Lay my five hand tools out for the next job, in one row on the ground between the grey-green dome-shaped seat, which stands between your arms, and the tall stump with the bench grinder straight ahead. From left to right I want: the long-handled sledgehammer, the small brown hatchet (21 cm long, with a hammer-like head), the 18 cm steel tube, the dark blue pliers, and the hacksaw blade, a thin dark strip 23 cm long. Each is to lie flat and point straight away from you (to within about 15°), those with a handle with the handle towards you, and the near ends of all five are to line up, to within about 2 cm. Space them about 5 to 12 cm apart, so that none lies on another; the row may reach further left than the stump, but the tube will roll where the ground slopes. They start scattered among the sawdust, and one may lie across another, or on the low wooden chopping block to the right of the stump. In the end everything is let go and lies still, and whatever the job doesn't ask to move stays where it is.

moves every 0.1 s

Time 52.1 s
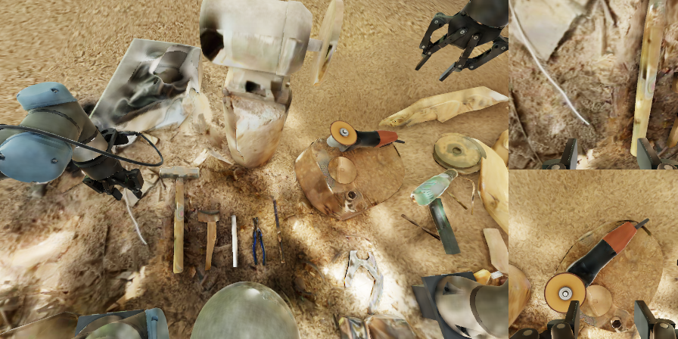C565 R601581356500600500582500443051 L411651299511595470599491510055

hold
hold
hold
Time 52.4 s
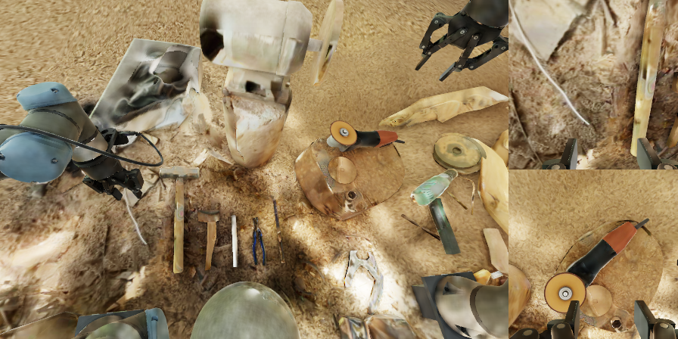C565 R601581356500600500582500443051 L411651299511595470599491510055

done
